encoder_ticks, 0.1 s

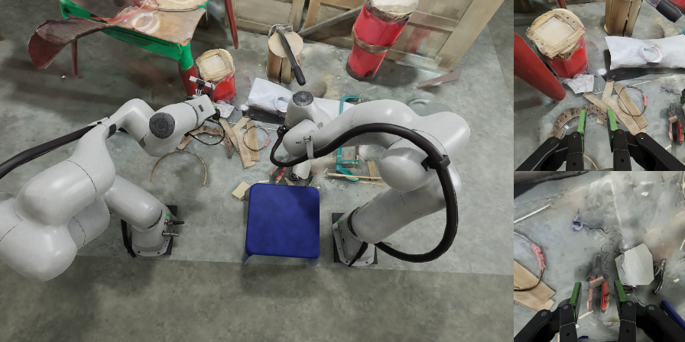R joints 41 -1 -1 -150 1 148 68, 323 -141 111, -3 -1 -100, -45 -89 2, 47. L joints -27 -46 -9 -171 19 164 -32, 359 181 327, 64 -21 -74, -31 -95 0, 30. Camera -232 3 1274, 35 0 -94, 4 -100 2
2519,2039,2041,345,2061,3727,2827,47,1742,1519,1944,105,2266,3920,1678,30

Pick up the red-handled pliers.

2525,2072,2049,340,2102,3775,2831,47,1742,1519,1944,105,2266,3920,1678,30
